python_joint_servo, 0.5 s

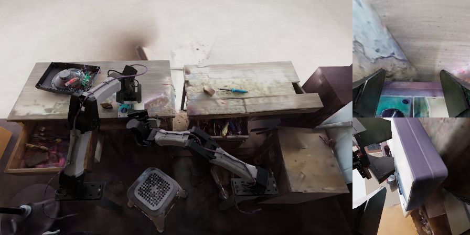R joints 66 162 129 6 49 109, 386 196 24, 93 22 -31, -29 -11 -95, 86. L joints -22 139 118 -49 -10 -22, 490 218 20, 38 3 -92, 3 -100 -2, 86. Camera -183 -17 908, 53 -3 -85, -3 -100 1
right.servo_j([1.146, 2.835, 2.257, 0.103, 0.849, 1.900])
right.gripper.move(0.086)
left.servo_j([-0.388, 2.424, 2.060, -0.851, -0.178, -0.380])
left.gripper.move(0.086)

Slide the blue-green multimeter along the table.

right.gripper.move(0.087)
left.servo_j([-0.404, 2.350, 1.970, -0.850, -0.148, -0.383])
left.gripper.move(0.087)
